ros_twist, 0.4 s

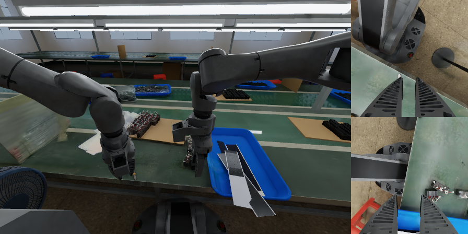R 146 -57 95, 0 0 -100, 99 10 0, 59. L 129 224 69, 15 8 -99, -43 90 0, 31. Base. Camera -239 25 550, 86 0 -51, 1 -100 0

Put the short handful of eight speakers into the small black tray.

right_twist: {linear: {x: 0.000, y: 0.000, z: 0.000}, angular: {x: 0.00, y: 0.00, z: 0.00}}
right_gripper: {position: 0.060}
left_twist: {linear: {x: 0.000, y: 0.000, z: 0.000}, angular: {x: 0.00, y: 0.00, z: 0.00}}
left_gripper: {position: 0.031}
cmd_vel: {linear: {x: 0.051, y: -0.004}, angular: {z: 0.019}}
